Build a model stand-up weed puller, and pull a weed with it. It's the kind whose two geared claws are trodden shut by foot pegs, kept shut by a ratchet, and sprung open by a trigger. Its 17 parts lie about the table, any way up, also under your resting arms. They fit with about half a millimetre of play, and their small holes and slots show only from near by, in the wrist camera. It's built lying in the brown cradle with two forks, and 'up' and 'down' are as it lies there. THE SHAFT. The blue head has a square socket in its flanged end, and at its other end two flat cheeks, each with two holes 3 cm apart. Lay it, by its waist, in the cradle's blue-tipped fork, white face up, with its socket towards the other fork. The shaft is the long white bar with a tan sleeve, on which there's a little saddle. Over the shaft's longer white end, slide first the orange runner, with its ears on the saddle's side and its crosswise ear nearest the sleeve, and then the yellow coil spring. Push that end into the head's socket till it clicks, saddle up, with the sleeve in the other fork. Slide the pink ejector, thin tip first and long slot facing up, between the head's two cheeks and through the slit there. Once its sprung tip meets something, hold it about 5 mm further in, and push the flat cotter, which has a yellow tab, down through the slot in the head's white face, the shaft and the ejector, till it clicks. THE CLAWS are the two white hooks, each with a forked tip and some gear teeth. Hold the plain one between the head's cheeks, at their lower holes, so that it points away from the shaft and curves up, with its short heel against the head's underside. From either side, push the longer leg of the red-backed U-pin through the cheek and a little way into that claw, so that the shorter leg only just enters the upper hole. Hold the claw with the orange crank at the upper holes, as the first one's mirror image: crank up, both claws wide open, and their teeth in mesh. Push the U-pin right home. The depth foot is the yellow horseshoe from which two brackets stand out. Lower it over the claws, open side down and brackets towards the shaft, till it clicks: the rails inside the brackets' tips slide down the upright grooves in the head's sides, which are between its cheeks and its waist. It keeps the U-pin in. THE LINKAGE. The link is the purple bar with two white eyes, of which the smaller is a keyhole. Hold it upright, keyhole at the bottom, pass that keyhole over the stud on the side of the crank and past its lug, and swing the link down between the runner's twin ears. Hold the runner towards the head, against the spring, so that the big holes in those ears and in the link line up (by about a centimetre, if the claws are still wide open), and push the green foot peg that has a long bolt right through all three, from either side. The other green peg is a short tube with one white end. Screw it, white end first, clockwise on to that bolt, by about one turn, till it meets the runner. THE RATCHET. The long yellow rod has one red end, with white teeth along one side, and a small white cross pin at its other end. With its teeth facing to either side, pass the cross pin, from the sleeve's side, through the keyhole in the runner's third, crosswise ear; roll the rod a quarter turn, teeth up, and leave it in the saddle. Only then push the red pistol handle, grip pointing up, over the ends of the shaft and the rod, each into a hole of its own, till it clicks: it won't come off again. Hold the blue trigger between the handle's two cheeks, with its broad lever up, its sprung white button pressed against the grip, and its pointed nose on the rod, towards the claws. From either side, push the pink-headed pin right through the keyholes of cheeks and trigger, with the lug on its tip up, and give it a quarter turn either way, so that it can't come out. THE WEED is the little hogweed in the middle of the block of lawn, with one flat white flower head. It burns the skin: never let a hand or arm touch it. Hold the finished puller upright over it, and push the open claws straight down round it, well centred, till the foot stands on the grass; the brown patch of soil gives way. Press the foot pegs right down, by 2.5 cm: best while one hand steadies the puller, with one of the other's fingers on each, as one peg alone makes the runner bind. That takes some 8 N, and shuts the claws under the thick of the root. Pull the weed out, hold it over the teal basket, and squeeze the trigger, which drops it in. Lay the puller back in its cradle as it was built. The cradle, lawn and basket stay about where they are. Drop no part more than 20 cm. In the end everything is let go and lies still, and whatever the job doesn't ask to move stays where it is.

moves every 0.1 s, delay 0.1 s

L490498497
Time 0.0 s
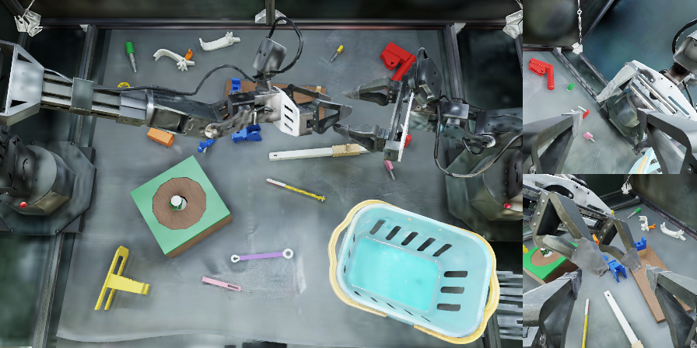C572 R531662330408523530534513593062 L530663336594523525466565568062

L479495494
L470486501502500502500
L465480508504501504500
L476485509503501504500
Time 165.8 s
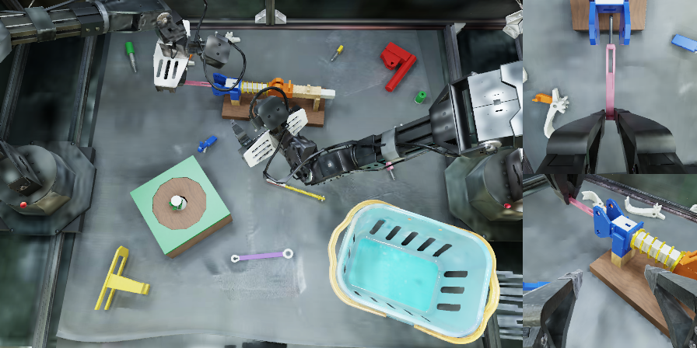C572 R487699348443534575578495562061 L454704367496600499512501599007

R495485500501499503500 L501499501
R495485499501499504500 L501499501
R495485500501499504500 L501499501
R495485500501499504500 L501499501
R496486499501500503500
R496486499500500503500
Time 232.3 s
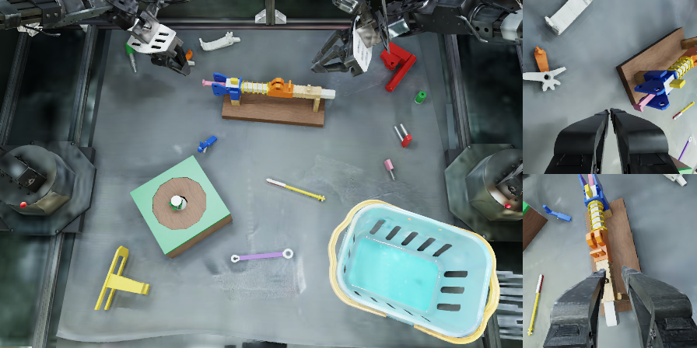C572 R523684368422562498523533592014 L456702375554583487431553550000

R539501494489506493500 L498502513510512507540
R534501494491505494500 L499502511509511506532
R535502494491506493510 L499501513510511506512
R537503491489507492510 L499500515511512506500
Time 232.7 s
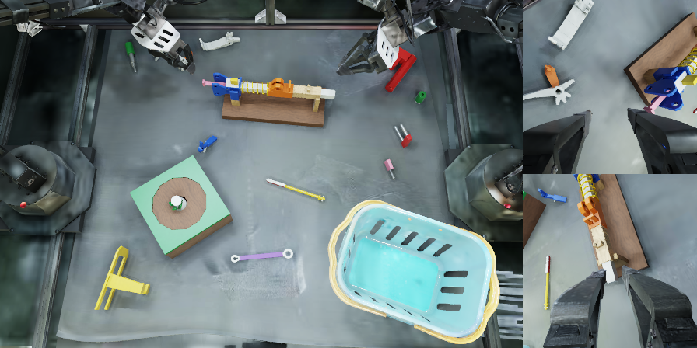C572 R536684366427568495533542585016 L456703379546588489436541564041

R532503493491506493506 L499500514509510505500
R533504492491507492500 L500499515510510506500
R536505489489508491500 L499498518511512507500
R529504492491506492500 L500498515509510506500
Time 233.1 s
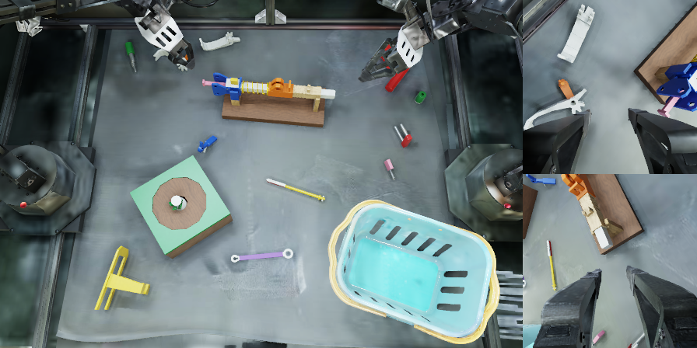C572 R547686363433574492544549575023 L456703383538592494442529576041

R531505491491507492500 L500497516510510506500
R534506488490508491500 L500496520512512507500
R527505491493507493500 L501496516510510505500
R528506489492507492500 L501495519510510506500
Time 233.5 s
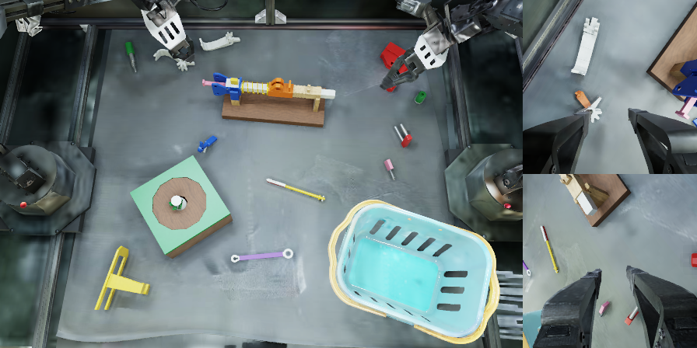C572 R558687360440579489556552565023 L456703388530595500451515586041

R532507486490509490500 L501494523512511507500
R526506489492507492500 L501494518510509505500
R527506488492508491500 L503495520510509506500
R530507485490509490500 L503496524512511507500
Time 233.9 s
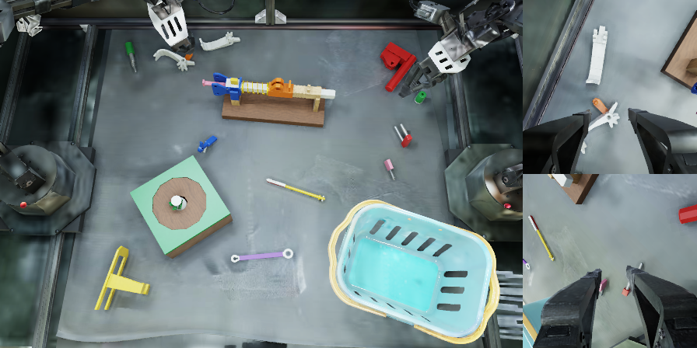C572 R568689356447584486567552553023 L456702394523597508461502592041

R523505489492507493500 L503496518510508505500
R521506489493507493500 L505505513506504502500
R521507488493507492500 L506512510503502501500
R521507488493507492500 L506515509
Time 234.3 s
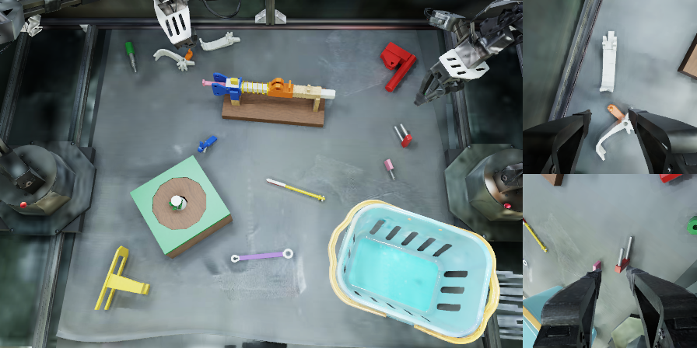C572 R576691352454587482576549542023 L457704398519597514469492595041

R515506492495505495500 L505509506
R506509494497503497500 L504502504
R500511496498502498500 L503498504
R498512496 L502496503
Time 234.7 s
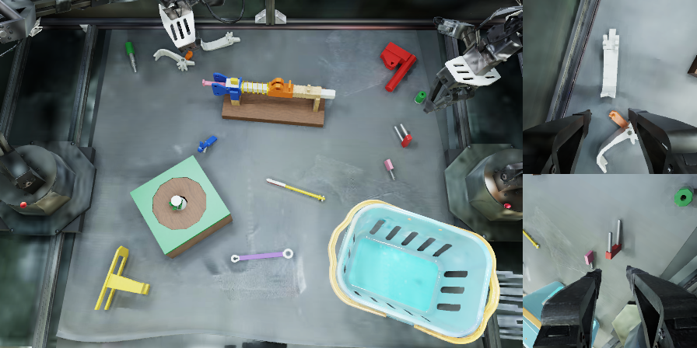C572 R580693349457588481581547535023 L458708399518597514469492595041

R497512496 L502496503
R496511496498500499500 L502496503
R496511496 L502496503
R496511495 L502496503
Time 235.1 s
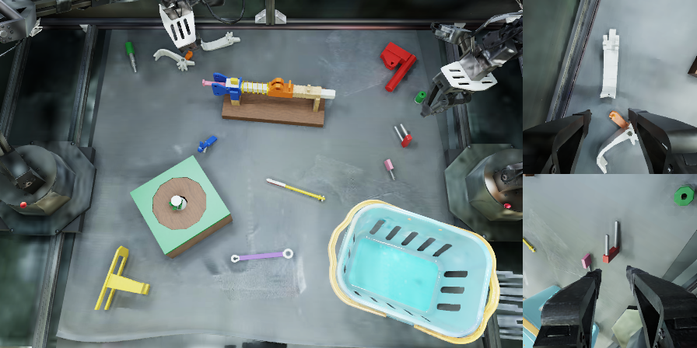C572 R579696348458589481582546533023 L458708400518597514469492595041

R497510496498501499500 L502496503
R497507496 L502497502
R498504497 L501497501
R499503498 L500497501
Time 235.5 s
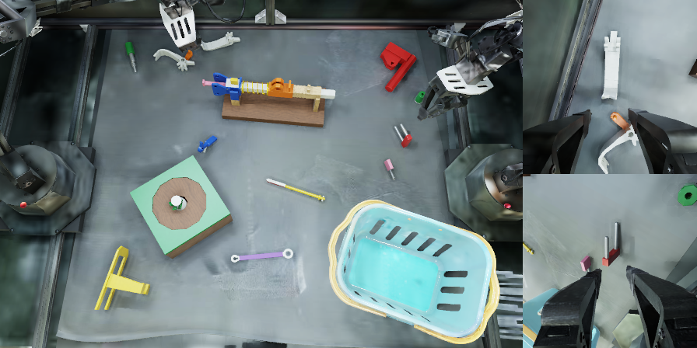C572 R579698348458589481583546533023 L458708400518597515470491595042

R499503498 L500497501
R499503498 L500498501
R499503498 L500497501
R499502498 L500498501
L500497501
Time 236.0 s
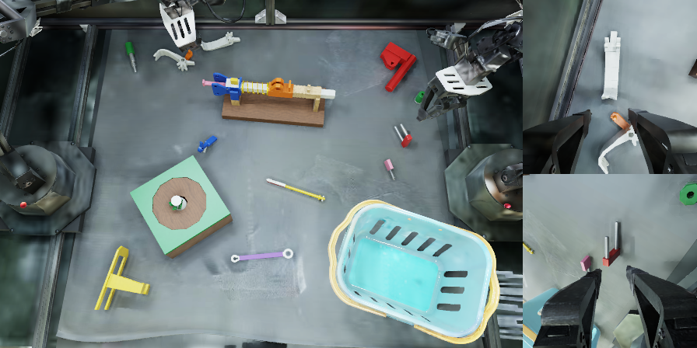C572 R578699347458589480583546532023 L458708400518597515470491595042

L500497501
L500497501
L500498501
L500497501
L500498501
L501497501
L501498500
L500498501
L500498501
L500498501
L500498501
L500498500
L500498501
L500498501
L500498501
L500498500
L500498501
R494508499 L503506504
R489514497 L505514508501500499500
R490512496 L503514507
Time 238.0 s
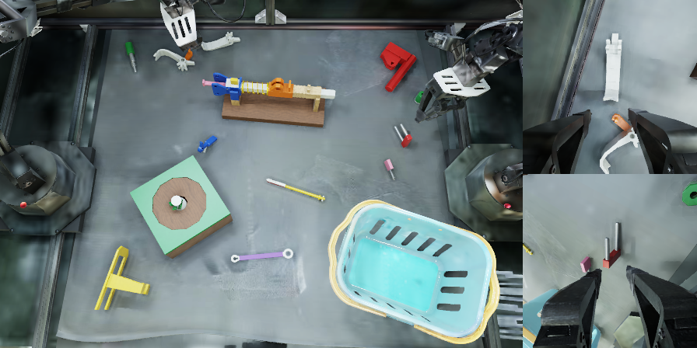C572 R577700347458589480583546532023 L459708401519597516470490595042

R491512496500499501500 L502516505
R493512497 L502515505
R494509497 L502513504
R495508497 L501511503
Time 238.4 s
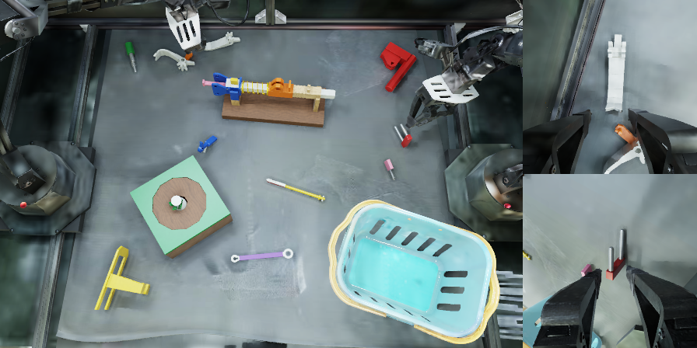C572 R574705346458588480583546532023 L461713403519597516470490595042

R496508497 L501510502
R496508497 L501510502
R496507498 L501511502
R496507497 L500511502
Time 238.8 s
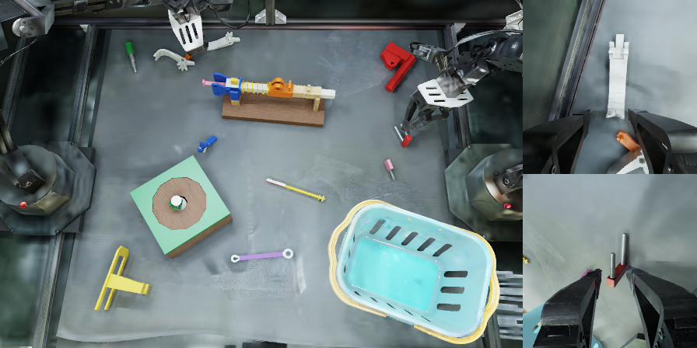C572 R573707345458588480582547532023 L461716403519597516470490595042

R496508497 L500510502
R497506497 L500508502
R498503498 L499505501
L499504500
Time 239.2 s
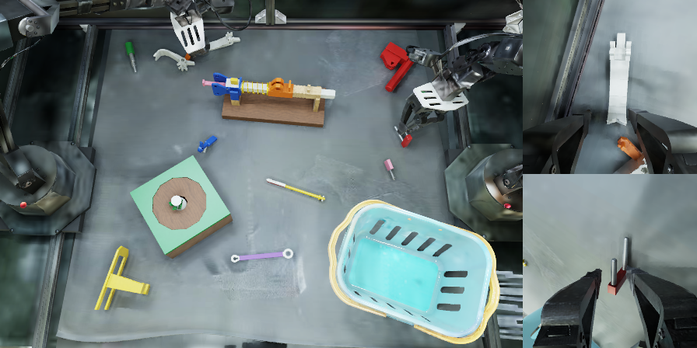C572 R571709345458588480582547532023 L462718404519597516470490595042

L498504500
L498504500
L498504500
L498504500
L499504499
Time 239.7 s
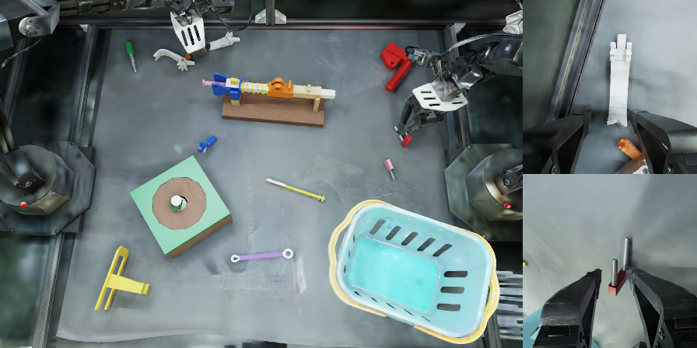C572 R571709345458588480582547532023 L462718404519597517470490595042

L499504499
L498503499
L498503499
L498504499
L498503499
L498504499
L498503499
L498503499
L498503499
L498503499
L498503499
L498503499
L499502499
L500500500500500500500
R500500501500500500477 L500500500501500500460
R500500500500500500477 L500500500501500500460
R500500501500501500490 L500500500500500500473
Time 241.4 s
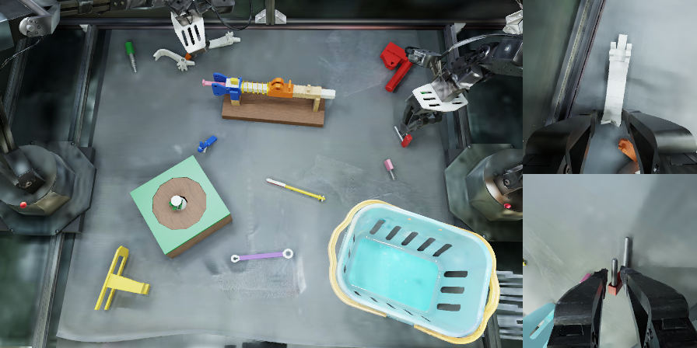C572 R571710344458588480582547533008 L462718405520597517470489595024

L499500499500500500480
L499500499500500500481
L499500499500500500481
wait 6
R500485500 L499486499
R499470500 L499472498
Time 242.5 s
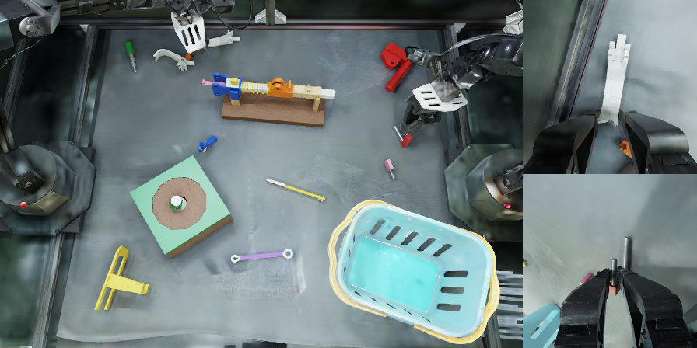C572 R571709344458588480582547532005 L462718405520597517470489595021

R484471502501501501496 L493464492
R469478504502502501496 L489461487
R460484504503502501496 L486464482
R456488505503503501496 L480475476499501499490
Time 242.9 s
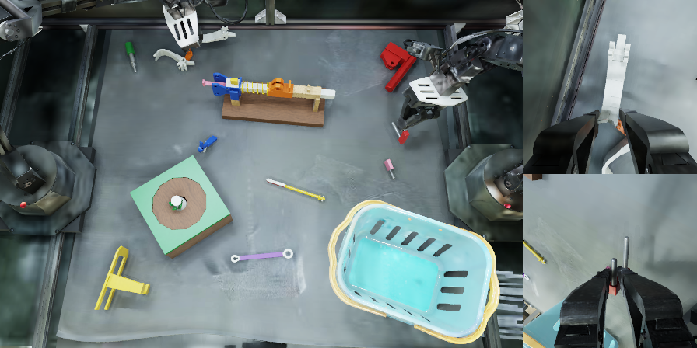C572 R566702344458588480584547528005 L459708401519597517471490595021

R455492506503504501496 L477482473498502499490
R454495506503505501496 L475486473497503499490
R466495505502503501496 L480489482498502499490
R465495505502503501496 L480494482497504497490
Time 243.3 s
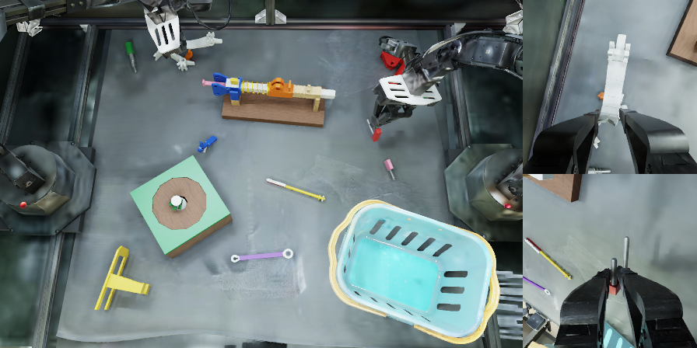C572 R552700344457589484585546524005 L452702392521597514474492596020

R461495506502504501496 L479498478495507496490
R455495505503504501496 L477499474494508495490
R465495504503502501496 L482499481495505496490
R465495505503502502496 L485500481496506495490
